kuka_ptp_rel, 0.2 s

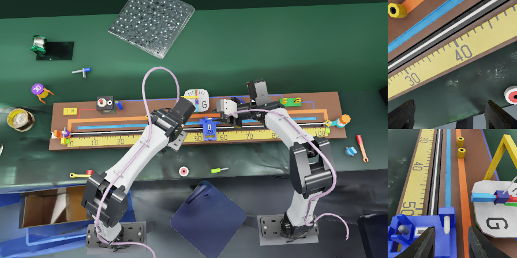R joints 13 118 76 -20 -56 -63, 400 -69 111, 6 87 -49, 100 -2 9, 27. L joints -37 112 95 -70 -9 -4, 323 106 134, 13 11 -99, -52 -84 -16, 56. Camera 81 24 1084, 27 -1 -96, -5 -100 0

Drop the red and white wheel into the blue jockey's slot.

R: GRIP(27.7)
L: PTP_REL {A1 -3.21, A2 1.71, A3 -0.50, A4 -1.06, A5 0.76, A6 3.27}
